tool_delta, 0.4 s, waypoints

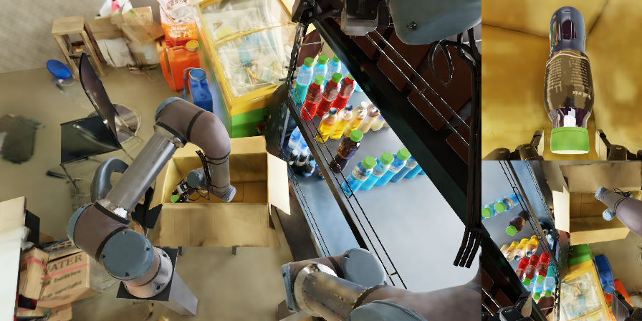R 175 278 497, 6 86 50, -100 2 8, 87. L -317 1278 628, -73 65 -22, 22 -9 -97, 61. Camera 932, 2 82 57, 100 -3 0

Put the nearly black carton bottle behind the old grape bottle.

R500500500500500500501 L502499508499500499459
